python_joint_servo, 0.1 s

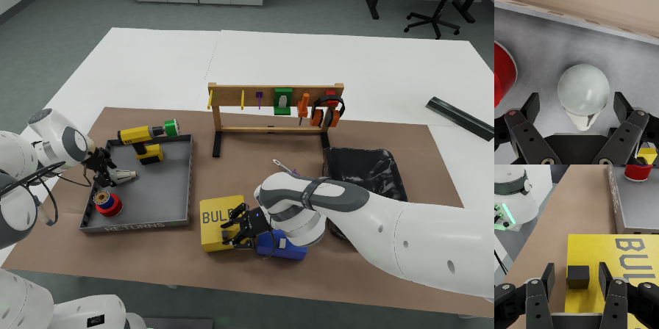R joints 28 3 22 -136 88 141 -127, 287 109 109, -19 79 -58, 97 24 1, 50. L joints 16 5 3 -131 -15 136 -80, 496 580 48, 7 -15 -99, 92 39 0, 86. Camera 17 7 866, 58 7 -81, 10 -100 -1
right.servo_j([0.481, 0.053, 0.382, -2.377, 1.541, 2.461, -2.217])
right.gripper.move(0.050)
left.servo_j([0.273, 0.089, 0.048, -2.284, -0.262, 2.370, -1.392])
left.gripper.move(0.086)

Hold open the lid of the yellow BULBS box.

right.servo_j([0.479, 0.046, 0.381, -2.380, 1.541, 2.457, -2.217])
left.servo_j([0.273, 0.109, 0.045, -2.271, -0.273, 2.373, -1.388])
left.gripper.move(0.085)
